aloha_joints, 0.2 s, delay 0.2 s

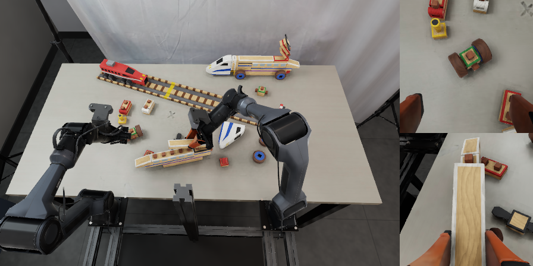R joints 21 110 -66 56 66 -102, 224 10 122, -33 65 -68, 94 26 -21, 31. L joints -5 56 -36 -3 46 5, 230 276 165, 50 -5 -86, -11 -99 0, 82. Camera -192 -49 903, 50 3 -86, 3 -100 -2
[-0.095, 0.978, -0.629, -0.056, 0.798, 0.080, 0.82, 0.366, 1.913, -1.158, 0.973, 1.156, -1.788, 0.31]

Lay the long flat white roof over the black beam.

[-0.095, 0.978, -0.629, -0.056, 0.798, 0.080, 0.84, 0.386, 1.901, -1.137, 0.979, 1.136, -1.788, 0.18]
